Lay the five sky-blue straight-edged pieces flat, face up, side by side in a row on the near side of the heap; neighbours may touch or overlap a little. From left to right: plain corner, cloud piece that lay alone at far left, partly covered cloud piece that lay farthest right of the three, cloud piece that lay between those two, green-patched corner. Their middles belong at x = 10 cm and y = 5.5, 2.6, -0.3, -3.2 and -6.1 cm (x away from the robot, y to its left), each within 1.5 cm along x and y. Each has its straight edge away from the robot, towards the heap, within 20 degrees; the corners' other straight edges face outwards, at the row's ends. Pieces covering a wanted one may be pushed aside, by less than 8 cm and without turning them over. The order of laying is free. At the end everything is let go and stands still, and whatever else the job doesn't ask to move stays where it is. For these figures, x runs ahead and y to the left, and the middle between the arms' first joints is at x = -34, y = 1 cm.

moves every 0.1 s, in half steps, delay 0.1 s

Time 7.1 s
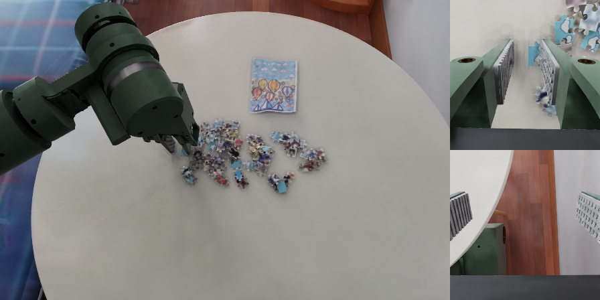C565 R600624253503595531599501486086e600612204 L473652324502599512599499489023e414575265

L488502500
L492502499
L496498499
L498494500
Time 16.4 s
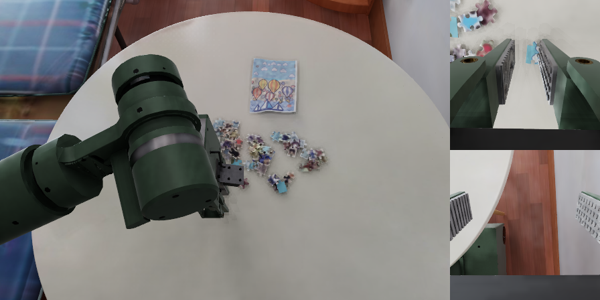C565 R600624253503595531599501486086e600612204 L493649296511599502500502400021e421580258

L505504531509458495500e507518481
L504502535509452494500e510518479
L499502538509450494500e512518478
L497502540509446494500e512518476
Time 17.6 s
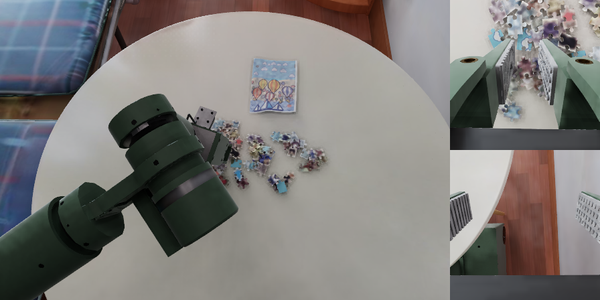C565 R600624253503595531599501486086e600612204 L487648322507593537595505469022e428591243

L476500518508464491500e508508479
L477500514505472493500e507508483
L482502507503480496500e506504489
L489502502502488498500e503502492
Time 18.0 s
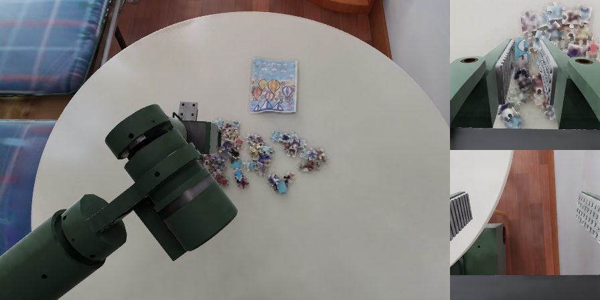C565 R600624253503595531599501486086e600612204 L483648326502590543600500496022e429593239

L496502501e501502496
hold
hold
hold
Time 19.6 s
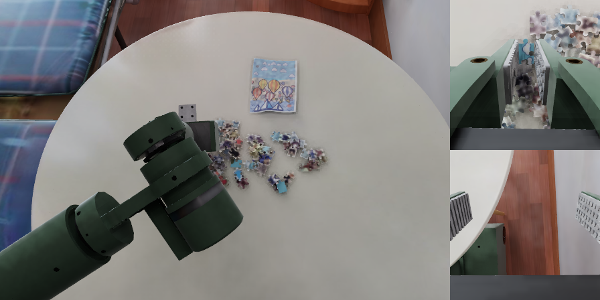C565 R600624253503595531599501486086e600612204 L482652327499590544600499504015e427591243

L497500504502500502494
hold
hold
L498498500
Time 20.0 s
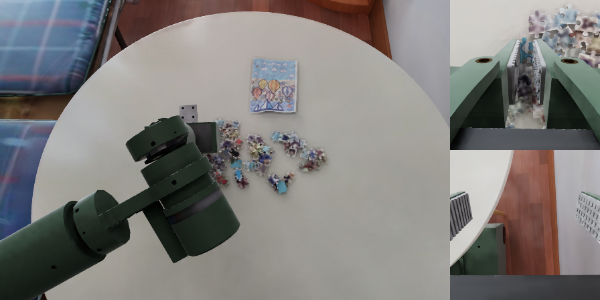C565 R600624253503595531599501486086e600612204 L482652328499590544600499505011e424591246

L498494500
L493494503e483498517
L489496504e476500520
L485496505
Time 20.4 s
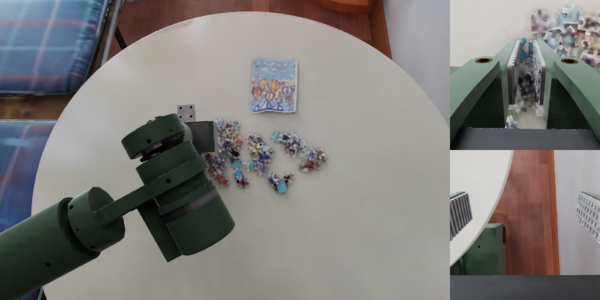C565 R600624253503595531599501486086e600612204 L481651327499590544600499504011e423591247

L487496504
L493498503
L494500501
L492502499e484502509
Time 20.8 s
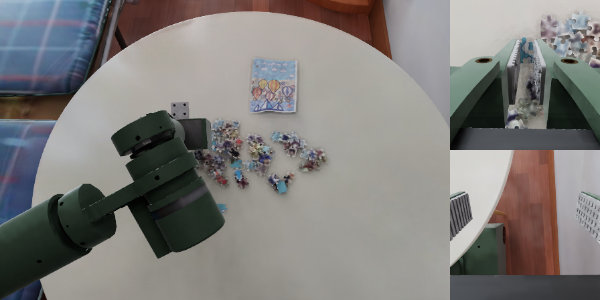C565 R600624253503595531599501486086e600612204 L479651328499590544600499505011e421592248

L492502499e484502511
L491500503
L492500501
L494500499
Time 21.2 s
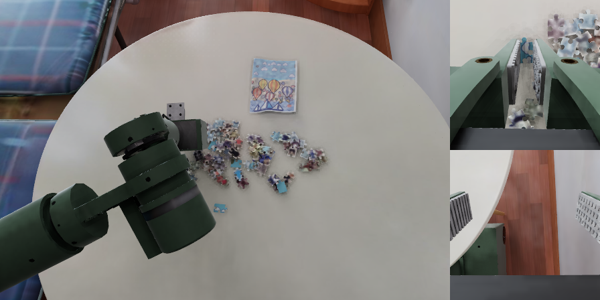C565 R600624253503595531599501486086e600612204 L477651328499590544600499505011e418592250

L496500499
L494500501
L494502501
L496502499
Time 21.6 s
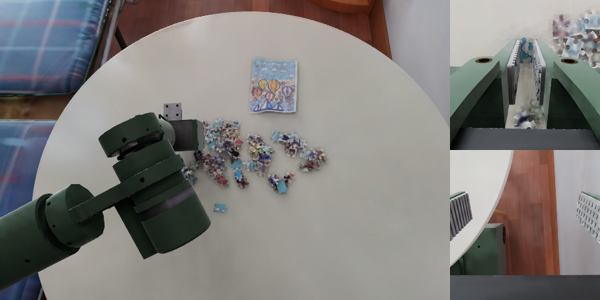C565 R600624253503595531599501486086e600612204 L476651328499590544600499505011e417593249

L496500499
L496500499500500500513
L496502499500500500513
L496502499500500500510
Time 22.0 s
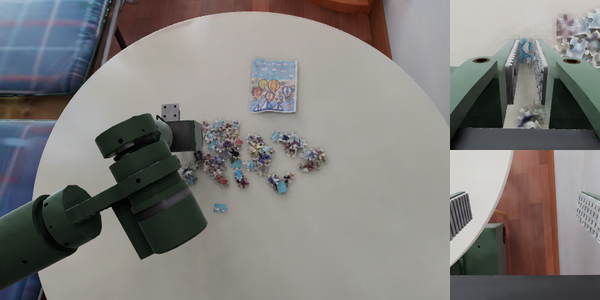C565 R600624253503595531599501486086e600612204 L475652328499590544600499505016e417594249

L498498500
L500494500
L500494500
hold
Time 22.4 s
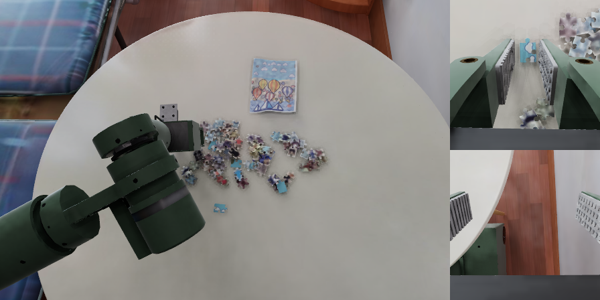C565 R600624253503595531599501486086e600612204 L475651328499590544600499505022e416594249

hold
hold
L502500502500496500500
L503502505500492500500
L501502504500496500493
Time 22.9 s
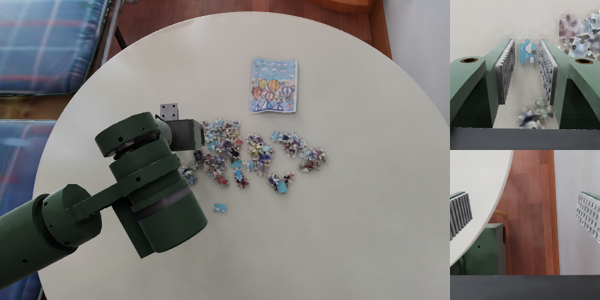C565 R600624253503595531599501486086e600612204 L475651328498590544600499507022e417593249

L500502502500498500493
L500502500500498500494
L500502500
L500504500500500500495
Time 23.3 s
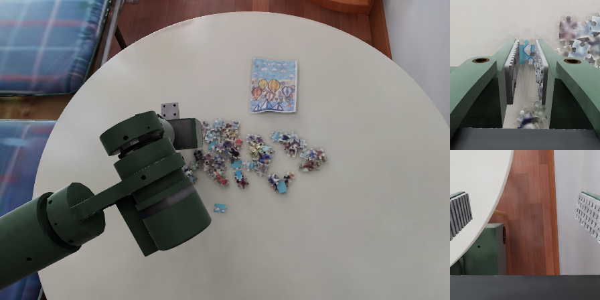C565 R600624253503595531599501486086e600612204 L475652329497590544600499508013e418593249

L500504500500500500495
hold
hold
L500496500
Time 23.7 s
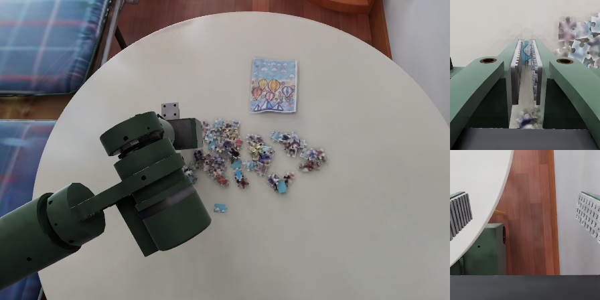C565 R600624253503595531599501486086e600612204 L475652329497590544600499508008e418593249

L500492500
L500488498
L500484498
L502480498
L503474496
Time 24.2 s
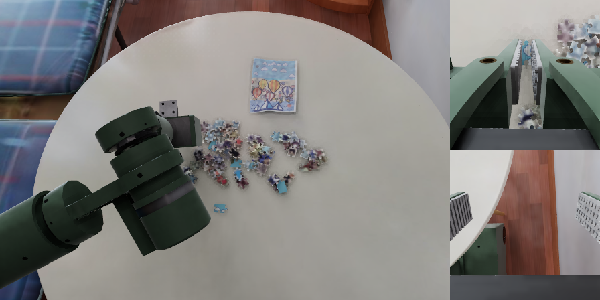C565 R600624253503595531599501486086e600612204 L475648328497590544600499508008e418592250

L500482498
L500494500
hold
hold
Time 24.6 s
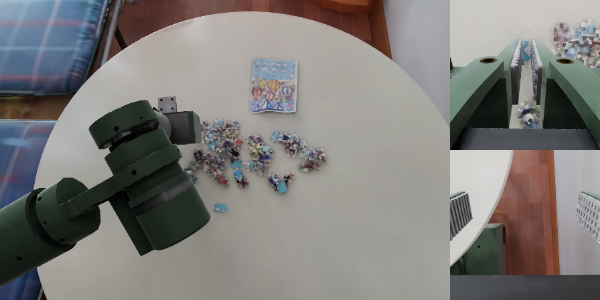C565 R600624253503595531599501486086e600612204 L475646328497590544600499508008e418592250

hold
L504500501e502498502
L511502498498510502500e499496504
L521502496496522501500e494496509
L530502491495528503500e492494513
L535504488495536505500e491490517
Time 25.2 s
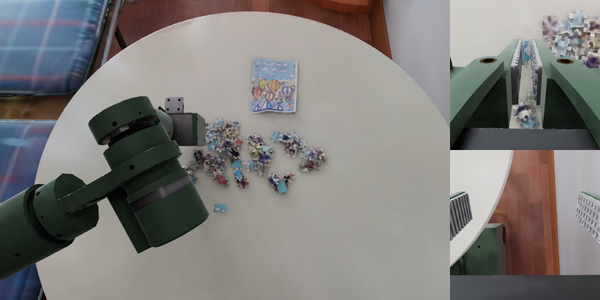C565 R600624253503595531599501486086e600612204 L480647326502591541600501493008e417590252

L540504483495546505500e487490518
L545504477495550505500e484488520
L546506472493554505500e486484524
L544504469495558503500e483482525
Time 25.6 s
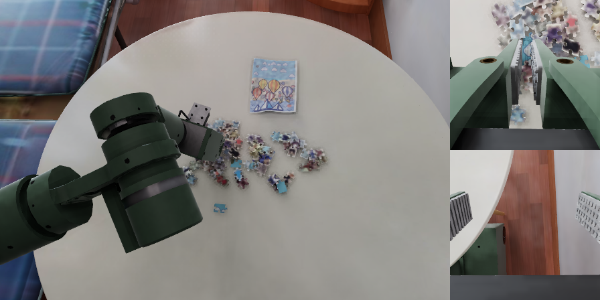C565 R600624253503595531599501486086e600612204 L488648321512593535591503459008e415588256

L543504465495560503500e481482525
L538504460495560503500e485478526
L536502458496560501500e483478525
L532502455498558500500e484476523
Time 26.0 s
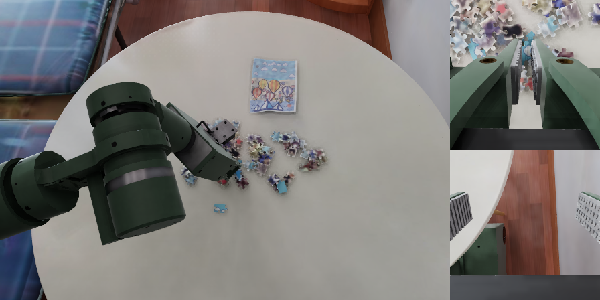C565 R600624253503595531599501486086e600612204 L498649312524595522562502421008e411584261

L527500454498554500500e482478523
L520500455498552500500e484476522
L518498456499548496500e482478519
L511498459499544496500e483482517
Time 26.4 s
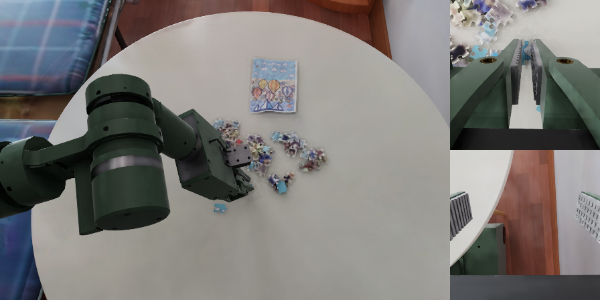C565 R600624253503595531599501486086e600612204 L504649301532594508523500403008e408578266

L508498465499538496500e487482514
L507496471499532496500e488484512
L504496478501524496500e490486510
L503498484501516496500e493490507
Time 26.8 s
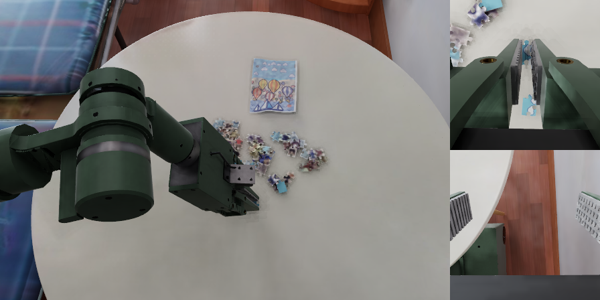C565 R600624253503595531599501486086e600612204 L506648294536593497494499400008e405575269

L501498492500510498500e497494504
L500498498e502496500
hold
hold
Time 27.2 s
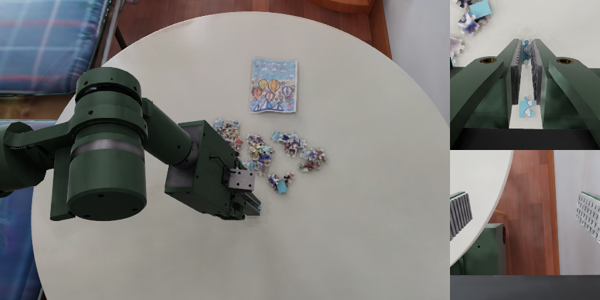C565 R600624253503595531599501486086e600612204 L506648292537593495488500401008e404575270

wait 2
L500506500
L500510500
L500510500e511528482
L500506500e516534477
L503506494
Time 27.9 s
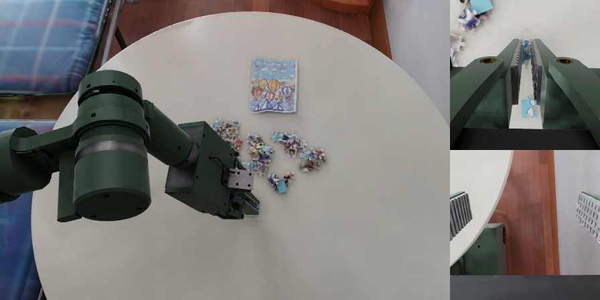C565 R600624253503595531599501486086e600612204 L506650292537593496488500401008e405577268

L500506498
Le514524480
L500502500500500500516e519528473
L505502495498500500516
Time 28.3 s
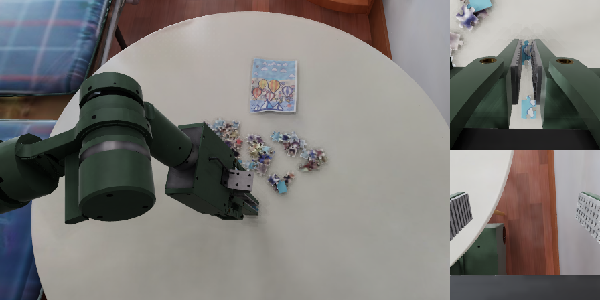C565 R600624253503595531599501486086e600612204 L506651292537593496488500401010e407581265

L502498498498500500512
Le516518480
L500494500e518522477
L503490494
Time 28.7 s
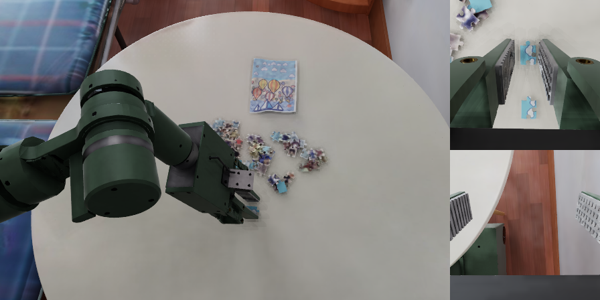C565 R600624253503595531599501486086e600612204 L506650292537593495488499401022e409584262

L498488502
L498486502
L500490502e515510484
Le515512484
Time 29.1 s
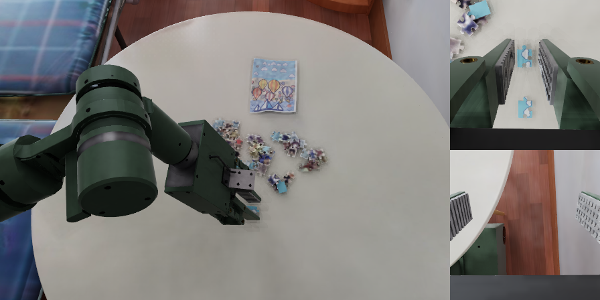C565 R600624253503595531599501486086e600612204 L506648292537593495488499401022e410584261

hold
hold
hold
hold
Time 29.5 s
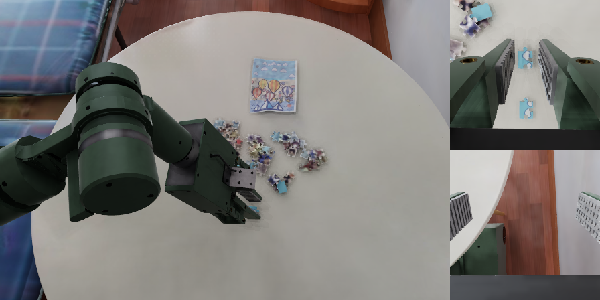C565 R600624253503595531599501486086e600612204 L507647292538593495488499401022e411585260

hold
hold
hold
hold
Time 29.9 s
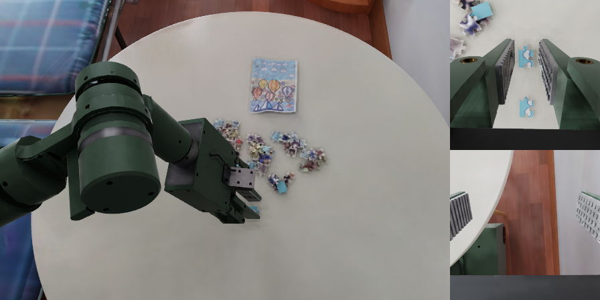C565 R600624253503595531599501486086e600612204 L506647292537593495488499401022e412586259

L499500504502496500500e501504496
L499502518502484500500e504508491
L496502532502470500500e509514483
L494502546502458500500e512520478
L488502555500448498500e515522472
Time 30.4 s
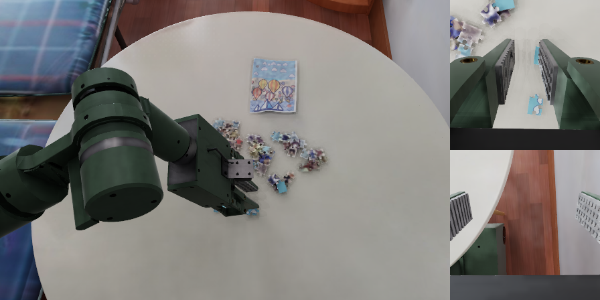C565 R600624253503595531599501486086e600612204 L506648298537593503506501400022e413588257

L479500561500440498500e516526466
L470502564503436496500e518526465
L463500560503434494500e515526462
L454502555501436494500e517522464
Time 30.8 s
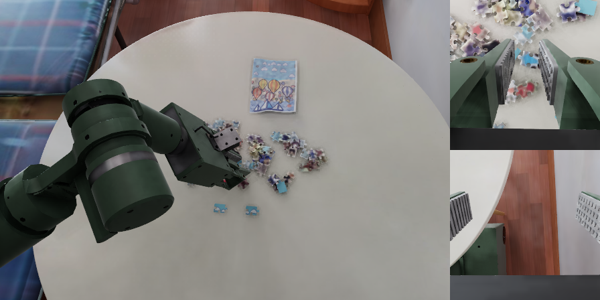C565 R600624253503595531599501486086e600612204 L500647312533592522552502415022e416593250

L453502546501442494500e516518466
L455502537501450494500e513514472
L463502526501464496500e508512477
L477502514500480498500e506506487
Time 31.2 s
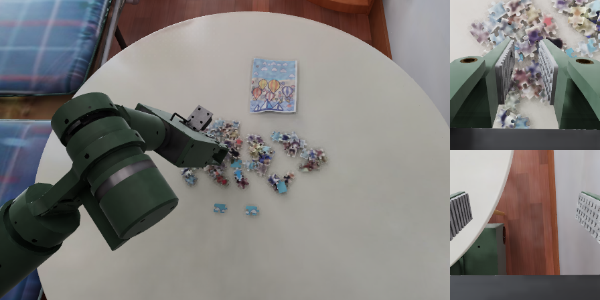C565 R600624253503595531599501486086e600612204 L490648323525590536582500443022e419597243

L493500503500492498500e501502496
hold
hold
hold
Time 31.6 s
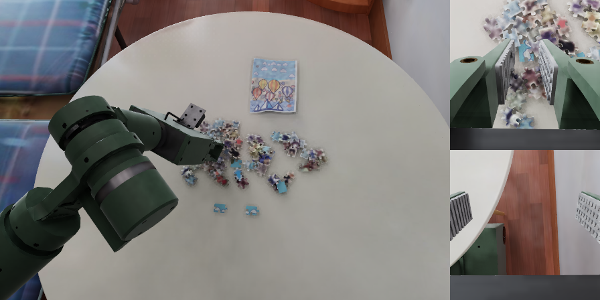C565 R600624253503595531599501486086e600612204 L488648324523590537586499449022e419598242

hold
L502504502500496500478
L503506505500492500478
L503506505500492500489
L501506504500494500500e489496514
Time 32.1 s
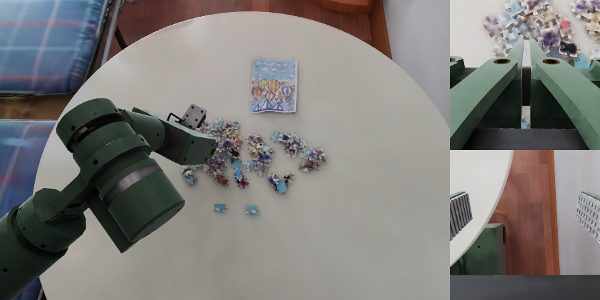C565 R600624253503595531599501486086e600612204 L488649324522590538588499452000e420598242

L502504502500494500500e486496520
L499502504
L500502502
L502502502
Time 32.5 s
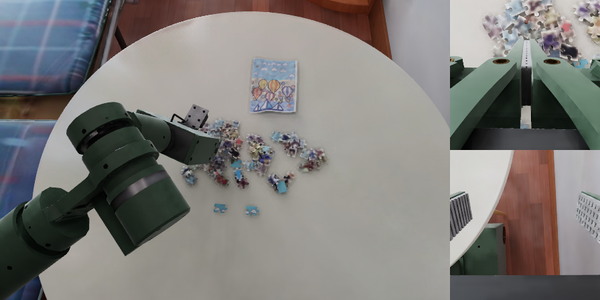C565 R600624253503595531599501486086e600612204 L489650325520590539589499455000e418597244

L502504502
L502504502e487496516
L502504502e485496518
L497502506
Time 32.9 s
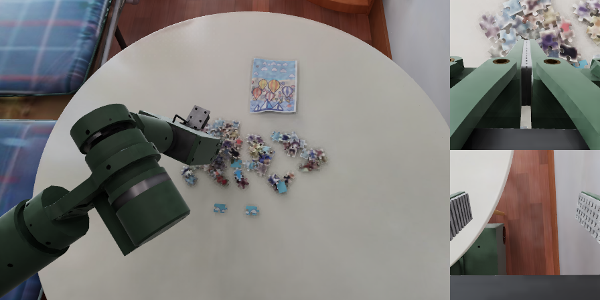C565 R600624253503595531599501486086e600612204 L489651325521590539589499455000e417597245

L500502502
L500502502
L500502502
L500502500
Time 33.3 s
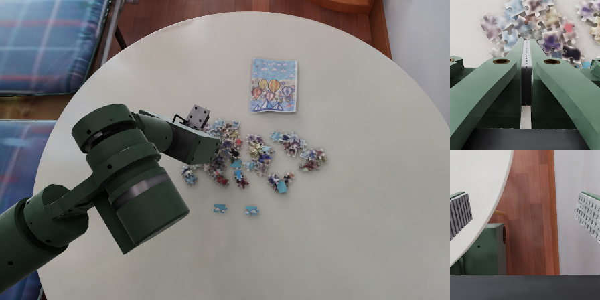C565 R600624253503595531599501486086e600612204 L489651325520590539589499455000e416597246

L500500500500500500525e492496511
L500500500500500500525e492496511
L500500502500500500522
L500500500500500500506
